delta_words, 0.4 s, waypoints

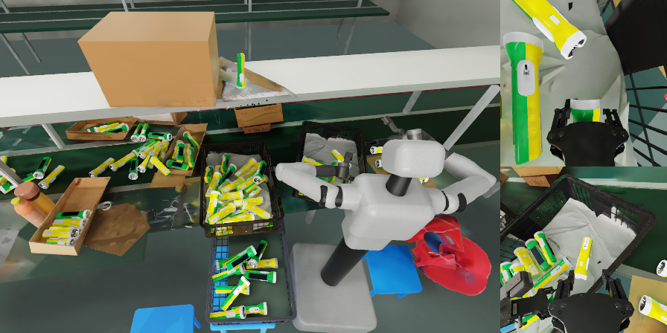R 707 976 1072, -51 67 55, 83 21 51, 50. L 611 1166 949, 44 79 42, 86 -25 -44, 51. Camera 1195, 1 74 67, 100 -1 0

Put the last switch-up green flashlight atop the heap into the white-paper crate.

R right 0 tipaway 0 open 1 L near 1 tipaway 0 open 13
